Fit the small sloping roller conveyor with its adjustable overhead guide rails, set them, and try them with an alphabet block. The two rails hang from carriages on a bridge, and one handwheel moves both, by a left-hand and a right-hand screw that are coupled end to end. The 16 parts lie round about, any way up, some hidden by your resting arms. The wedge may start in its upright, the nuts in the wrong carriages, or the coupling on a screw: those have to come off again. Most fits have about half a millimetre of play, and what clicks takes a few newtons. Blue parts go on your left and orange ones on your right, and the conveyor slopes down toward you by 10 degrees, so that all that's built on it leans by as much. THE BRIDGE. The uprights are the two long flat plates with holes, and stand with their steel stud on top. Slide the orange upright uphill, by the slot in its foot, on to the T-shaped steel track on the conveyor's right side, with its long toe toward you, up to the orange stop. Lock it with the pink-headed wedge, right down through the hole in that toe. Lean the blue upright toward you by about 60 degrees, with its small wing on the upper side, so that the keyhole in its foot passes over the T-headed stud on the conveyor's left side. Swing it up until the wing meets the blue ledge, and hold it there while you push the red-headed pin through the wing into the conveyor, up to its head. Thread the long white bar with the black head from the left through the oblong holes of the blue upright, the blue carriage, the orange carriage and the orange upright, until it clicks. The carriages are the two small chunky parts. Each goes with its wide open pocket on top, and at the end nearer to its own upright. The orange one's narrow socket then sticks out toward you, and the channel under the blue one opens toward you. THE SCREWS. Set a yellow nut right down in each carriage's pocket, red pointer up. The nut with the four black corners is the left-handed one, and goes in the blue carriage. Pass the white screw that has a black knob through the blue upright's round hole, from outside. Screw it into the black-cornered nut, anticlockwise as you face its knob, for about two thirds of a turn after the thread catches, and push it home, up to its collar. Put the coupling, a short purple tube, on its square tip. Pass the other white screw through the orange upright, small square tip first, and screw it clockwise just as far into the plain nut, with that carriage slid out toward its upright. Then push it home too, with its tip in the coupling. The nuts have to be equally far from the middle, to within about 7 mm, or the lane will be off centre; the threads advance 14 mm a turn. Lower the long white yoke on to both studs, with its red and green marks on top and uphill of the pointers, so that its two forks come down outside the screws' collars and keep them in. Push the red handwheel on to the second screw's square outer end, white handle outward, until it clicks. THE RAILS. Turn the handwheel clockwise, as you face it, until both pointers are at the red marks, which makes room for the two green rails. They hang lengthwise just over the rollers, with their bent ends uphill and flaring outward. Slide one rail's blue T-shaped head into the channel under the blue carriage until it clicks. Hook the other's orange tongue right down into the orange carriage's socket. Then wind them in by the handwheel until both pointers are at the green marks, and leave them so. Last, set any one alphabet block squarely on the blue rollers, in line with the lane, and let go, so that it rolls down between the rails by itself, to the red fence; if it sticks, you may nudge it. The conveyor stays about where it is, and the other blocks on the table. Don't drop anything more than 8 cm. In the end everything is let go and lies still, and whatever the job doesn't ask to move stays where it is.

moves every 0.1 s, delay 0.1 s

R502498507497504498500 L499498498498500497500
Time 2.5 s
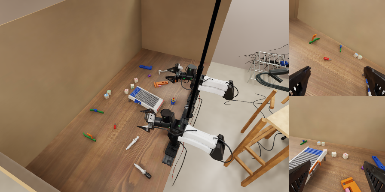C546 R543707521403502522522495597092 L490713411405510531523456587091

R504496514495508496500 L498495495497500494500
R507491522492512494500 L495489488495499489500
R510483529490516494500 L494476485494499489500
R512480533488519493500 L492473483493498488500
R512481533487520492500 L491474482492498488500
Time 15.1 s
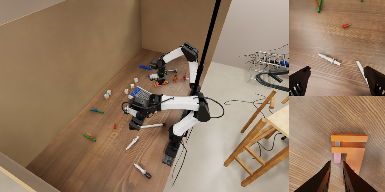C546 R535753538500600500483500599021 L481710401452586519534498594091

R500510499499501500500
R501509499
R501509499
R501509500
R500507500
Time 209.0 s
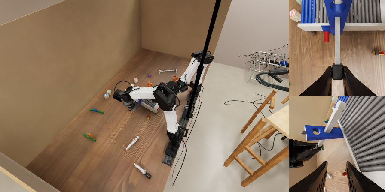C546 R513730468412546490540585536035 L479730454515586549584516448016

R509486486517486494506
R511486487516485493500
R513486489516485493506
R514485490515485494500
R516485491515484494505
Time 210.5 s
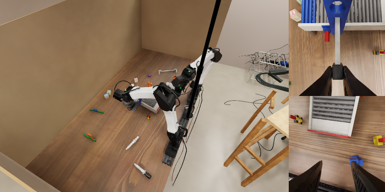C546 R553733477461592498529515595051 L479730454514586549584516448016

R514492500505487495500
R515495502506488494500
R517497504506488493500
R508495500503491497500
R502499498502494499500
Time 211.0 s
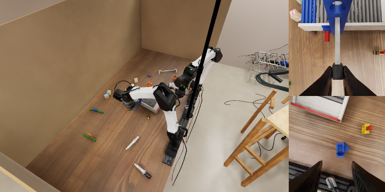C546 R562734481472596501518504598051 L479730454514586549584516448016

R499504498501497500500
R500508500502498499500
R501511502502498498500
R501511502502498498500
R501511502502498498500
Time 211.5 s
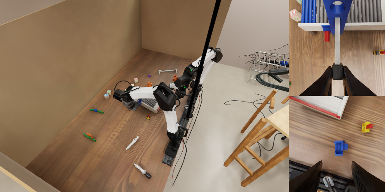C546 R562736481472596501516503599051 L479730454514586549584516448016

R501511502502499498500
R501511503502499498500
R500509502
R499506501
R498504501
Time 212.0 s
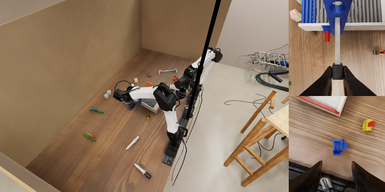C546 R563738482473596502515502599051 L479730454514586549584516448016

R498503501
R498503501
R498503501
R499502501
hold
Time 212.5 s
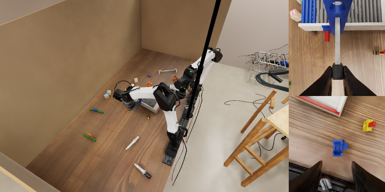C546 R563739482474596502514502599051 L479730454514586549584516448016

hold
hold
R498509501501500499500
R497517502502500498500
R500517503503500497500
R500514503502499498500
